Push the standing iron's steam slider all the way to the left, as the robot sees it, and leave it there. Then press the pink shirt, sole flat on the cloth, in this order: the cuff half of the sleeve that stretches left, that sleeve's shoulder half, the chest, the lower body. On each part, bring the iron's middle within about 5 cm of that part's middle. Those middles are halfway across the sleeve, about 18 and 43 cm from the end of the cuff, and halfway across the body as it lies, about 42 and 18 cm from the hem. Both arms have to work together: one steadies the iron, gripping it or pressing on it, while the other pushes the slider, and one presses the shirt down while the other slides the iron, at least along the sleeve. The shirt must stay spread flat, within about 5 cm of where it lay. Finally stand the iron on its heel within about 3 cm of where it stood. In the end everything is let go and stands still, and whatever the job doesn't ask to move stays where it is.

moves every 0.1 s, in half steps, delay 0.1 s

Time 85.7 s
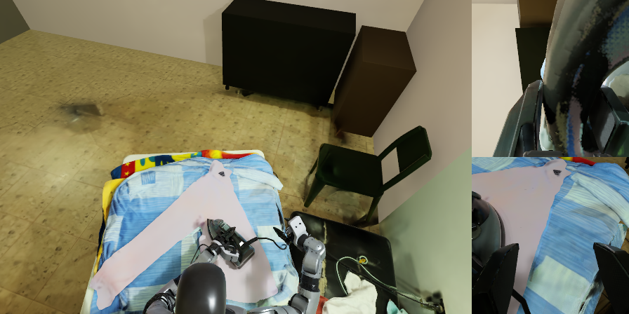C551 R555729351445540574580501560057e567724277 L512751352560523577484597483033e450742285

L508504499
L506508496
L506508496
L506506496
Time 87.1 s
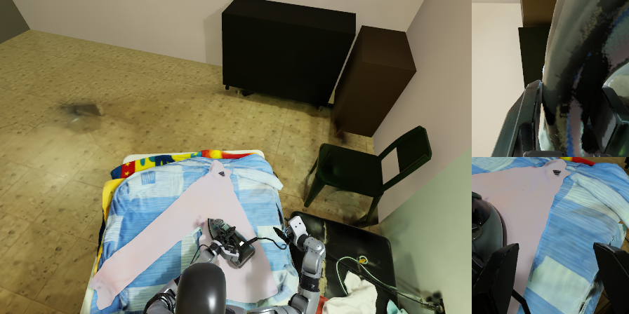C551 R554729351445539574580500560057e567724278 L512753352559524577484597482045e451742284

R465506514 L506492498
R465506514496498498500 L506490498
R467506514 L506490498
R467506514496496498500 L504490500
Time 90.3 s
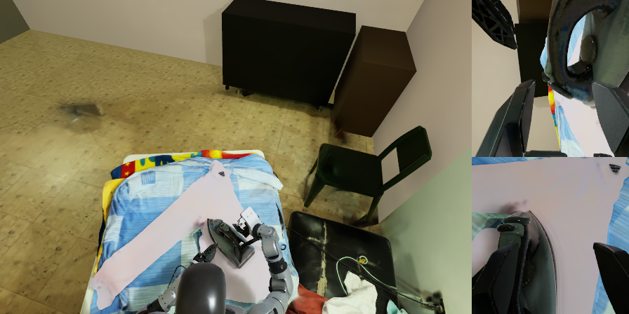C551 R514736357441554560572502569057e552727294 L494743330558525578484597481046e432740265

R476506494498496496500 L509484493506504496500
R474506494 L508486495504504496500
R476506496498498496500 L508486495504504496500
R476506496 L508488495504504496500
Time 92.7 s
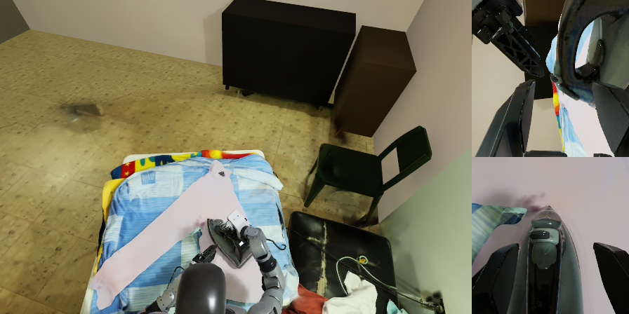C551 R503740354442560555570502572057e546728297 L494741329560521577487598483046e432740263

R496500500
hold
hold
hold
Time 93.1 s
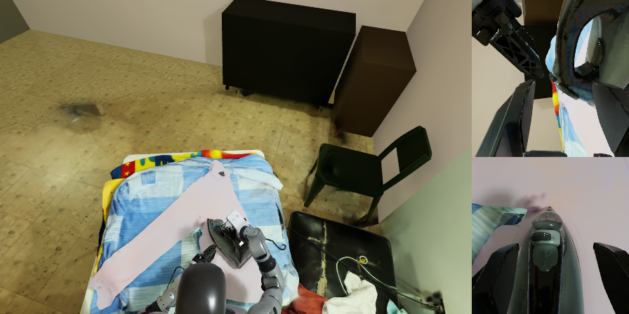C551 R503741354442560555570501572057e545728298 L494741329560522577486598483046e432740263

R494520494493500489500
R491540487485500479500
R491558491478502474500
R494562498474502474500
R498550502479502481500
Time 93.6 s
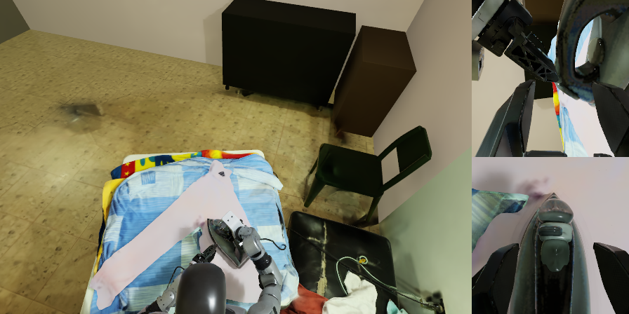C551 R500748353450572548569500572057e543726300 L494741330560521577487598483046e433740263

R502542502481502483500
R500536502485502485500
R500530502487502485500
R502528500487502487500
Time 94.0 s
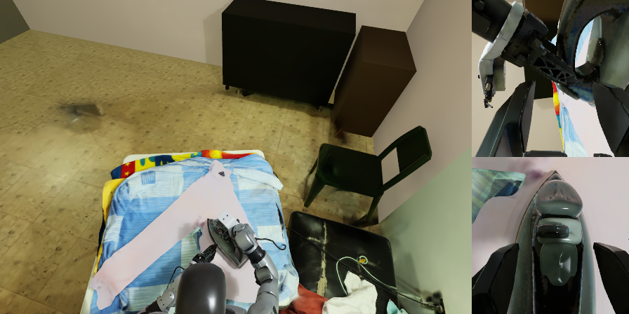C551 R500754353458581541570500572057e540724303 L494741330560521577487598483046e433740263

R504518500493502491500
R502516500492500493500
R500516500492500493500
R500518502491500491500
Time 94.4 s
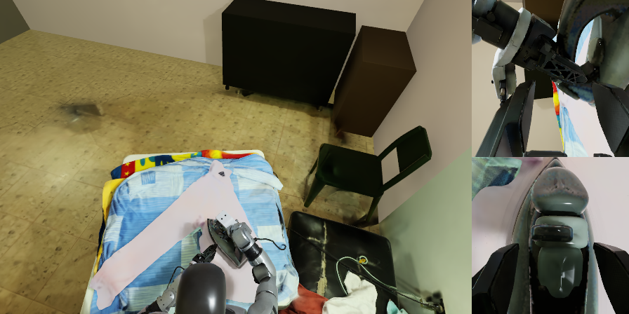C551 R500757354463585538570499571057e537722304 L494741330560521577487598483046e433740263

R498518500490500493500
R500512500494500496500
R500506500
R500500500500500500460
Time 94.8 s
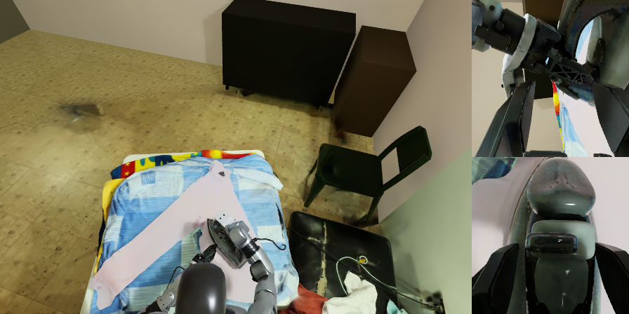C551 R500759354465587535570499571057e536721305 L494741329560521577487598483046e433740263

R500500500500500500460
R498498500500500500460
R500498500500500500462
R500500500500500500462
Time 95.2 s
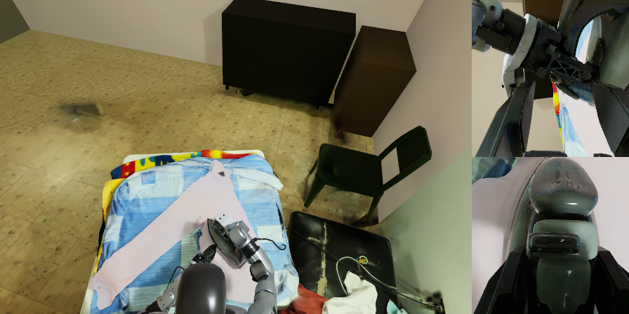C551 R500759353465587534570500572038e536722305 L494741329560521577487598483046e433740263

R500500500500500500462
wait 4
R504484496507500509490
R509470493515500515490
R513456487519500521490
R515446485521500521490
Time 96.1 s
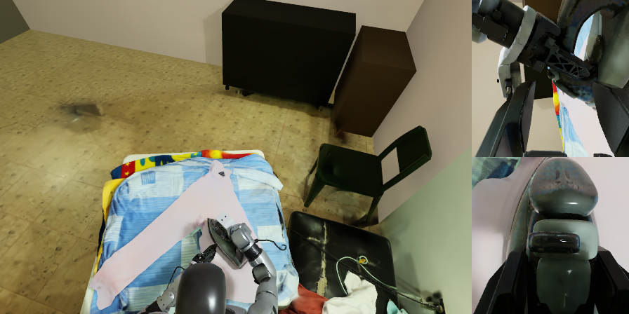C551 R502757352461583539570500571038e540724302 L494741329560521577487598483046e433740263

R515438485524498526490
R513432487530498528490
R511426487534496530490
R511420487536496533490
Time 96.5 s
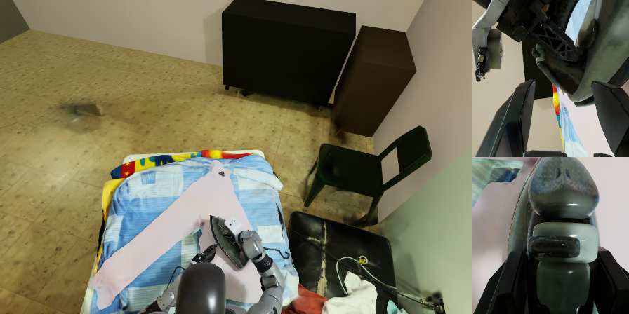C551 R507751347453573549572501569038e547729295 L494741329560521577487598483046e433740263

R507404492540496535490
R500390500544496537490
R491382513550496538490
R483386519550496538490
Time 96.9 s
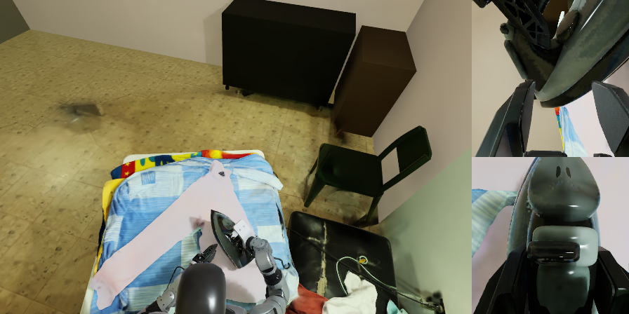C551 R509738345441554560572503569038e549733288 L494741329560521577487598483046e433740263

R496416530544506531490
R509440537540514525490
R525456548537522521490
R534458556537526517490
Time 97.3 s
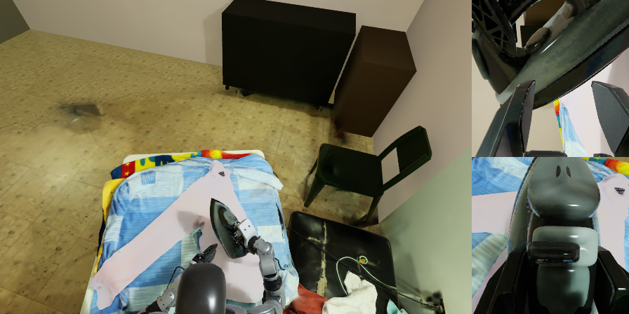C551 R509732350438534571577505564038e546737284 L494741329560521577487598483046e433740263

R542456561539528515490
R540458561539528515490
R544458563539528513490
R546458565539528511490
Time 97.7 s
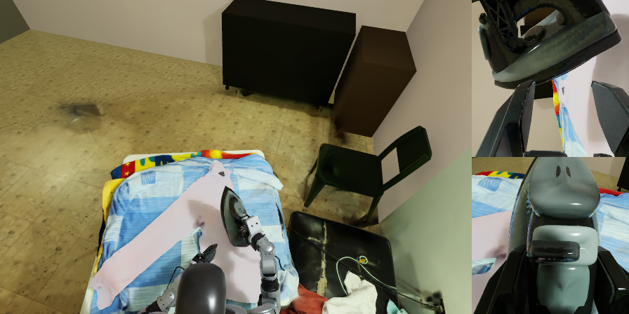C551 R518732360453520586588504547038e542740282 L494741329559521577487598483046e433740263

R549456568539528509490
R549452570540528507490
R532448552536518504490
R533446550534516502490
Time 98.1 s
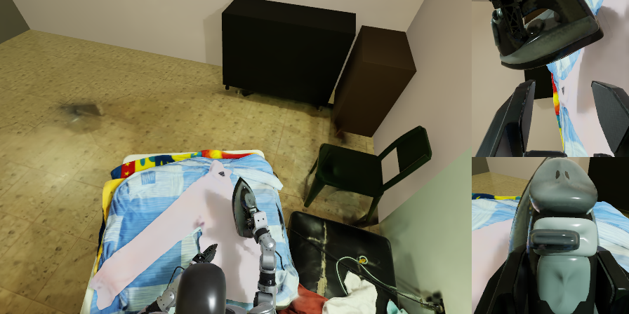C551 R528734371470510595595503530038e539740284 L494741329559521577487598483046e433740263

R534442556536518502490
R536442557536518502490
R542442557536520500490
R542442559534518498490
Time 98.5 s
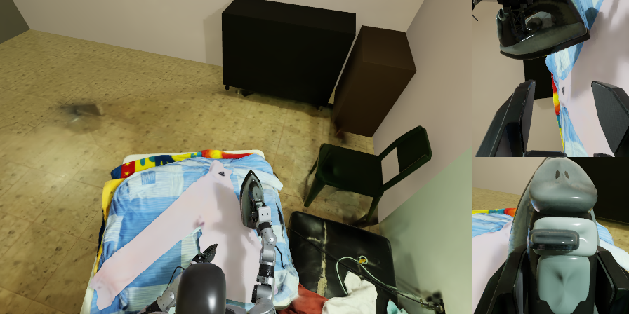C551 R536735380481503598598503519038e538737289 L494741329559521577487598483046e433740263

R542438559534518498490
R528452536530512498490
R511466515526504498490
R498468506524498496490
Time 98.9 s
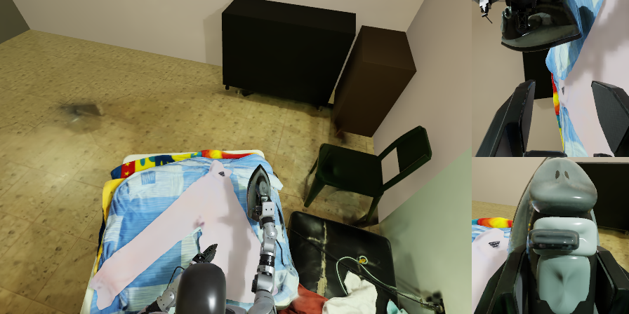C551 R541736387490497599599502510038e538733295 L494741329559521577487598483046e433740263

R496472506520498497490
R498480506516498497490
R498484504514498499490
R498490502510498499490
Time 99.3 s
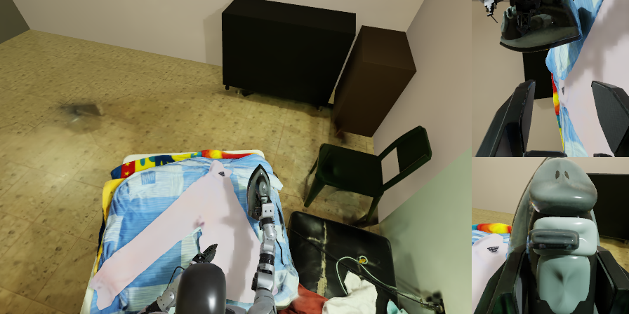C551 R541736387489491599599501511038e538732296 L494741329559521577487598483046e433740263

R498494502508500499490
R498500502506500498490
R498506500
R498506500
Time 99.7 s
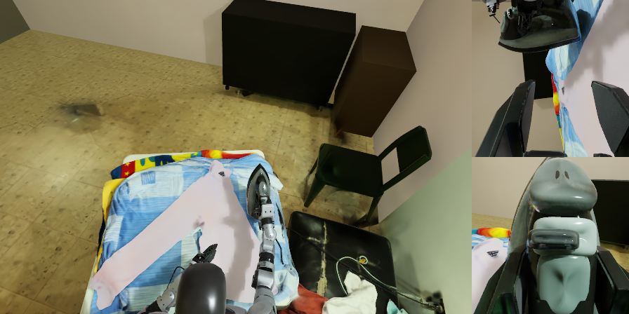C551 R541736388490488599599501511038e538730298 L494741329559521577487598483046e433740263

R500506500
R500506500
R500504498
R500504498
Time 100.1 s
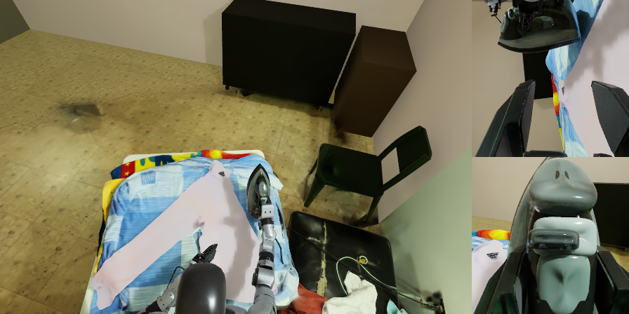C551 R541736388490487599599501511038e538729299 L494741329559521577487598483046e433740263

hold
R502504498
R502504498
R502504498
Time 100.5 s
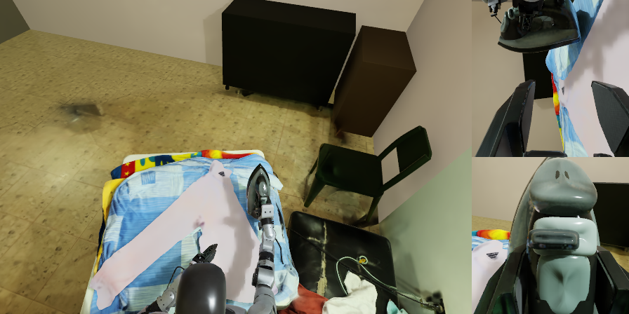C551 R541736388490487599599501510038e538729299 L494741329559521577487598483046e433740263

R502504498
hold
hold
R501508488
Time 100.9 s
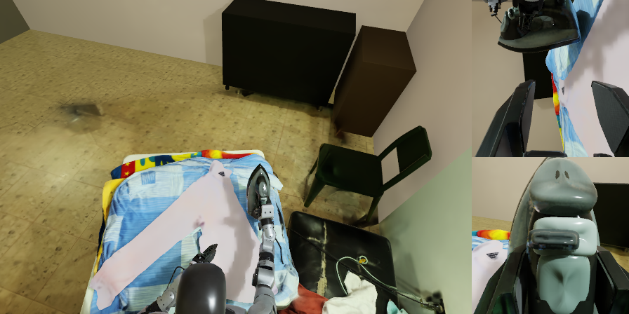C551 R541736388490487599599501511038e538731297 L494741329559521577487598483046e433740263

R502516476
R503518462496500500490
R503524452492500499490
R504526448490500501490
